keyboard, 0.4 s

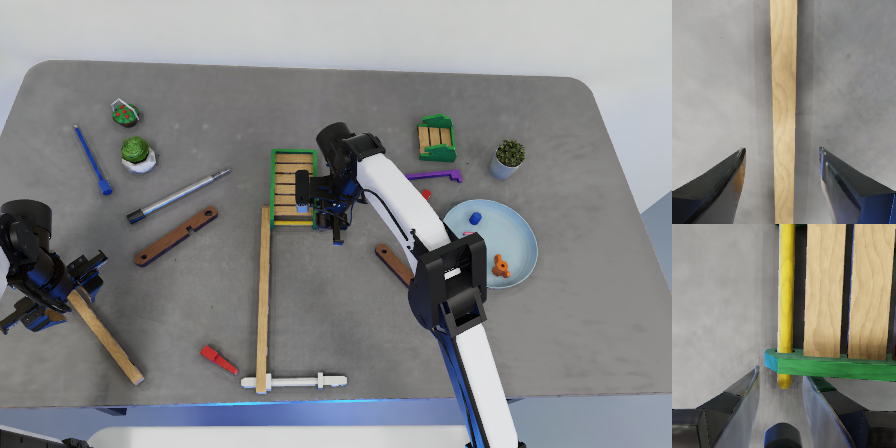R 36 820 453, -26 97 -1, -4 0 100, 25. L -366 778 252, 1 100 -2, 70 0 71, 45. Camera 842, 7 88 48, 100 -8 0

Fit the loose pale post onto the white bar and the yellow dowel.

L> f7
